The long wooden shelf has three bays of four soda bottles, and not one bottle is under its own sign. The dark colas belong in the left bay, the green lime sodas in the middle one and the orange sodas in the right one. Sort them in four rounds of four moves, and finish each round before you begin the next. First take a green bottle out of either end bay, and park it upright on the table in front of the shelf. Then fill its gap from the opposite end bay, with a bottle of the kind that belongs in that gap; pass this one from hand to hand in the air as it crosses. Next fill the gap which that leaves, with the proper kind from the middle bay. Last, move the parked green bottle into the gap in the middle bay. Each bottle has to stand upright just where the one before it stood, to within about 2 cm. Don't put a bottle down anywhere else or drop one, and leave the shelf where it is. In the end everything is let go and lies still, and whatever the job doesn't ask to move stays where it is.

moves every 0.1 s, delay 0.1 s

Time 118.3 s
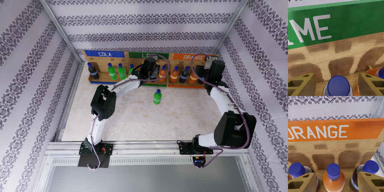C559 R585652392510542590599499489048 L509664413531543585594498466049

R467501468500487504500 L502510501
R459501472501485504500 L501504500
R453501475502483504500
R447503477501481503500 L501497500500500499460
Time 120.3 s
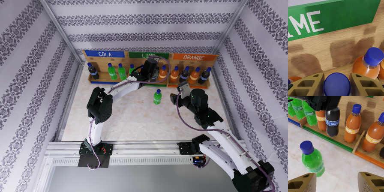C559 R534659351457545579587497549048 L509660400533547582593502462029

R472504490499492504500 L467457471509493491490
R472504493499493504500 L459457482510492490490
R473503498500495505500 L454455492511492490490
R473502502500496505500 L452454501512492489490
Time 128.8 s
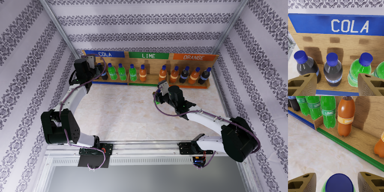C559 R511671364449544574582500557029 L417652400504542591600499496047

R501501501500500500472 L523514493497502500500
R501501500500500500472 L519516496497500500500
R501501500500500500472 L514515502498499500500
L510513507
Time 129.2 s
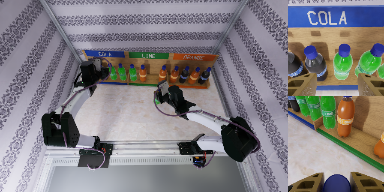C559 R511671364449544574582500557029 L426654397510544589599498490047

R498488504504500503490 L505513512
R495475508508500506490 L503515516499497501500
R495463511508500506490 L501517519499497501500
R495451513508500505490 L500516521499497501500
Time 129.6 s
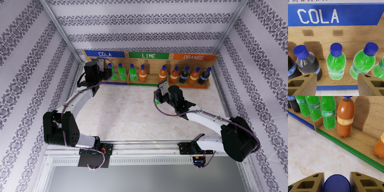C559 R511671365449543574582500557029 L429657398510546588599498489047

R494441520507502505490 L499509521501497501500
R495441523506504504490 L499503522503497501500
R498453528504508503490 L498499523504497500500
R501469533501513502490 L498498523504497500500
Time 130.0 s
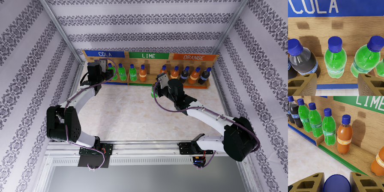C559 R507654372448535578583499556029 L430661401510547587599499490047

R502482537498517501490 L498499522504497500500
R502486539498519502490 L498500521503498501500
R502483541500520503490 L497499518503498501500
R503479541501521504490 L497498516503498501500
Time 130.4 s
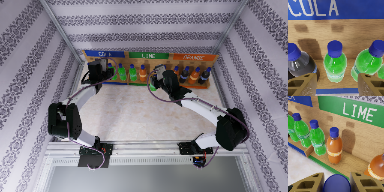C559 R506653384461539584591499542029 L430662403510547588599498490047

R504478542502520504490 L497497514503498501500
R505479541502519504490 L497498514503498501500
R506482540502515503490 L497498514503498501500
R508485540502513503490 L497498514503498501500
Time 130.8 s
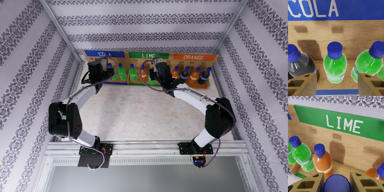C559 R504651397474538589596500528029 L430661404510546588599498490047

R510487541502509502490 L497498511502498501500
R514488543503507502490 L497499506
R514495539503505502490 L498499503
R510502532503503502490 L499499501
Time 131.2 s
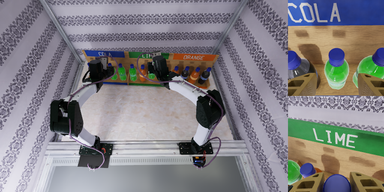C559 R507652410481538590598501520029 L430661407508545589600499491047

R504510521503501502490 L499501501
R499510513504499503490
R498500509506498504490
R499498504505498503490
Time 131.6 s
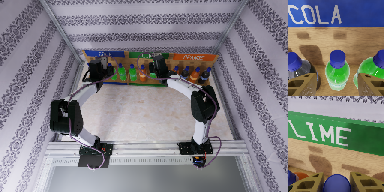C559 R508660414484541590598500518029 L430661407508545589600499492047

R501501502502498502490
R502506501500499501490
R502508500499498500490
R503510499
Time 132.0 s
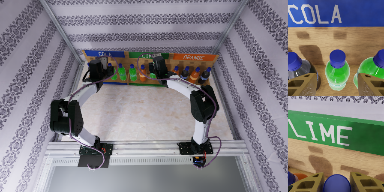C559 R508662414484541590598500518029 L430661407508545589600499492047

R503510499498498499490
R503510499
R503508500498499500490
R503507499
